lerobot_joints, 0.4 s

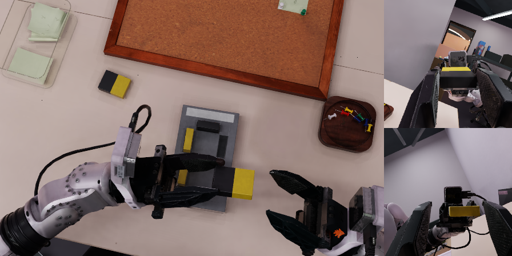R joints -9 -44 -8 -9 83 27 69, 230 -120 245, 20 84 50, 91 2 -40, 51. L joints -23 30 -28 -24 -68 10 -30, 235 -42 239, 23 -89 40, -92 -6 38, 35. Camera 143 -37 844, 23 5 -97, 23 -97 0
{"right_j1.pos": -9.4, "right_j2.pos": -44.2, "right_j3.pos": -8.3, "right_j4.pos": -8.8, "right_j5.pos": 82.8, "right_j6.pos": 27.1, "right_j7.pos": 69.1, "right_grip.pos": 62, "left_j1.pos": -23.4, "left_j2.pos": 30.3, "left_j3.pos": -28.0, "left_j4.pos": -23.7, "left_j5.pos": -68.2, "left_j6.pos": 10.1, "left_j7.pos": -29.6, "left_grip.pos": 43}

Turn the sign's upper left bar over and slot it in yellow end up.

{"right_j1.pos": -10.1, "right_j2.pos": -43.4, "right_j3.pos": -7.5, "right_j4.pos": -9.6, "right_j5.pos": 82.4, "right_j6.pos": 26.7, "right_j7.pos": 68.3, "right_grip.pos": 64, "left_j1.pos": -18.9, "left_j2.pos": 23.6, "left_j3.pos": -29.5, "left_j4.pos": -22.6, "left_j5.pos": -66.4, "left_j6.pos": 3.6, "left_j7.pos": -32.5, "left_grip.pos": 30}
